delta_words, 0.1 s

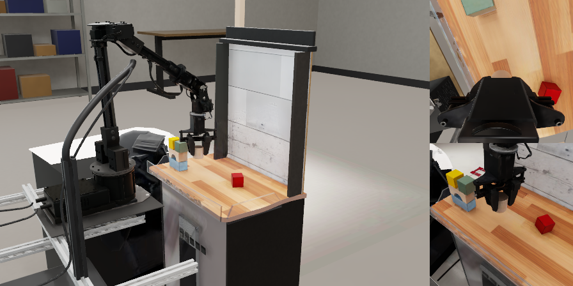R -44 354 1075, -1 100 -2, 96 2 27, 28. Camera 445, 0 30 95, 100 0 0

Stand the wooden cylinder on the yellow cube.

R left 18 up 17 away 31 ccw 4 tipright 1 close 28
